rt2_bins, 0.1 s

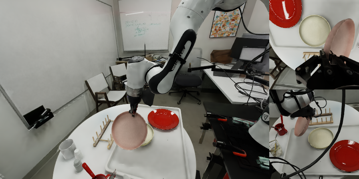R 615 -22 246, 14 -10 -99, -1 99 -10, 12. Camera 424 460 670, 30 -84 -44, -95 -30 -7

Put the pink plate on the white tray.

0 112 128 112 145 135 137 255
